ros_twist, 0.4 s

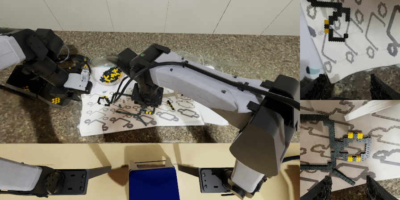R 274 -10 86, 1 0 -100, -18 -98 -1, 39. L 308 253 97, -7 -24 -97, -99 14 3, 50. Camera 72 -5 575, 40 -3 -91, -1 -100 3

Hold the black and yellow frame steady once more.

right_twist: {linear: {x: -0.001, y: -0.001, z: -0.012}, angular: {x: -0.03, y: 0.02, z: 0.00}}
right_gripper: {position: 0.050}
left_twist: {linear: {x: 0.000, y: 0.002, z: -0.001}, angular: {x: 0.00, y: -0.01, z: 0.01}}
left_gripper: {position: 0.050}
